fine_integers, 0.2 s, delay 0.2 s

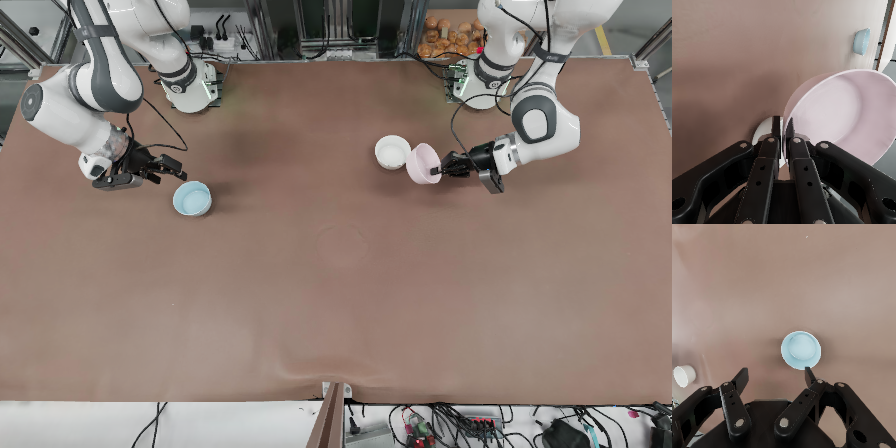R 426 -450 196, -1 29 -96, -2 -96 -29, 87. L 376 301 136, -3 -80 -60, -3 -60 80, 5. Camera 855 32 1036, -33 -3 -94, 0 100 -3
42552,-45026,19586,-28441,285,158,8741,37609,30133,13560,22175,-500,-180,543

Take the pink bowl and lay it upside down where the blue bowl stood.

41164,-38011,23103,-27901,401,-92,8675,39201,22054,13014,21226,-316,-196,0
